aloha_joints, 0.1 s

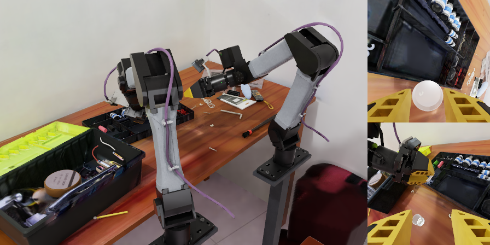R joints -6 74 33 11 -49 1, 338 -137 165, 64 70 -33, 58 -71 -39, 40. L joints -24 111 79 -22 16 -56, 430 -12 102, 41 -49 -77, 30 -73 62, 32. Camera -482 670 733, 62 -60 -51, -69 -72 0
[-0.418, 1.930, 1.378, -0.383, 0.285, -0.973, 0.35, -0.102, 1.289, 0.569, 0.198, -0.862, 0.013, 0.43]

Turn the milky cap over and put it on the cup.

[-0.326, 1.742, 1.146, -0.065, 0.636, -1.238, 0.31, -0.005, 1.463, 0.537, 0.717, -1.088, 0.271, 0.49]
